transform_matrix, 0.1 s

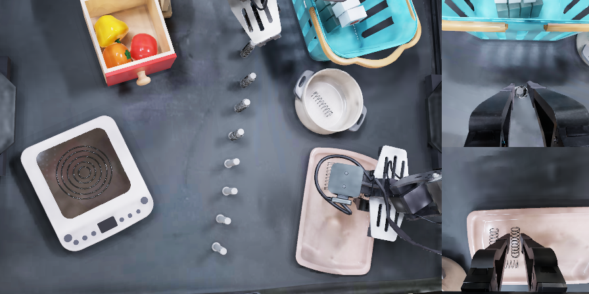R -136 -216 20, 1 -1 -100, -97 23 -1, 14. L 171 -20 95, 20 -57 -80, -94 -34 1, 13. Camera -120 202 715, 10 -22 -97, -3 -97 22
right matrix: -0.231 -0.973 0.005 -0.136 -0.973 0.231 -0.014 -0.216 0.012 -0.008 -1.000 0.020; gripper: 0.014
left matrix: 0.274 -0.941 0.197 0.171 -0.748 -0.338 -0.571 -0.020 0.604 0.009 -0.797 0.095; gripper: 0.013

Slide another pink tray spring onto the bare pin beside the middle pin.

right matrix: -0.231 -0.973 0.006 -0.136 -0.973 0.231 -0.015 -0.216 0.013 -0.009 -1.000 0.020; gripper: 0.000
left matrix: 0.273 -0.941 0.199 0.171 -0.747 -0.338 -0.573 -0.019 0.606 0.008 -0.795 0.082; gripper: 0.000
